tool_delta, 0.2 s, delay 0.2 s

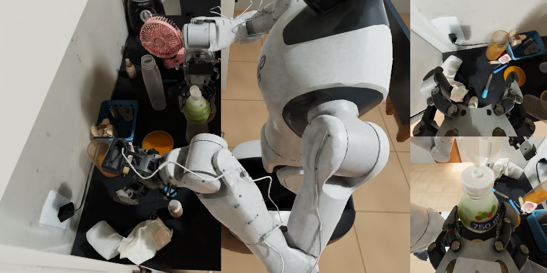R -26 621 441, -3 34 -94, -100 0 3, 86. L -198 596 229, -82 56 13, 18 3 98, 120. Camera 1216, 0 87 49, 100 0 0

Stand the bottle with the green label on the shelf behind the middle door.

R541500485500500500480
